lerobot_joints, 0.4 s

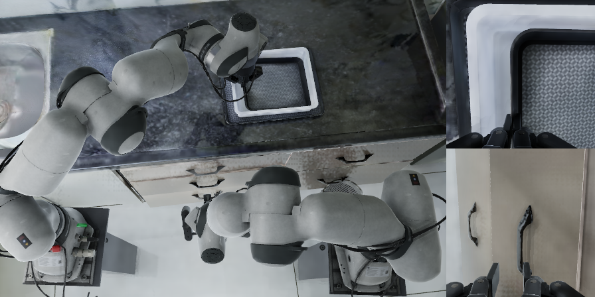R joints 92 65 -8 -107 -88 147 75, 156 27 -199, 64 9 -77, 76 11 64, 30. L joints -46 54 1 -74 -3 129 -52, 520 -85 55, 0 -5 -100, 13 -99 5, 6. Camera -148 -22 1326, 32 0 -95, 3 -100 1
{"right_j1.pos": 91.6, "right_j2.pos": 64.9, "right_j3.pos": -7.5, "right_j4.pos": -106.9, "right_j5.pos": -87.6, "right_j6.pos": 147.3, "right_j7.pos": 75.3, "right_grip.pos": 33, "left_j1.pos": -46.3, "left_j2.pos": 53.6, "left_j3.pos": 0.6, "left_j4.pos": -73.8, "left_j5.pos": -3.3, "left_j6.pos": 129.4, "left_j7.pos": -52.3, "left_grip.pos": 6}

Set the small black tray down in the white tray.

{"right_j1.pos": 91.6, "right_j2.pos": 64.9, "right_j3.pos": -7.5, "right_j4.pos": -106.9, "right_j5.pos": -87.6, "right_j6.pos": 147.3, "right_j7.pos": 75.3, "right_grip.pos": 34, "left_j1.pos": -48.4, "left_j2.pos": 59.8, "left_j3.pos": 2.5, "left_j4.pos": -64.9, "left_j5.pos": -1.2, "left_j6.pos": 122.6, "left_j7.pos": -54.9, "left_grip.pos": 0}
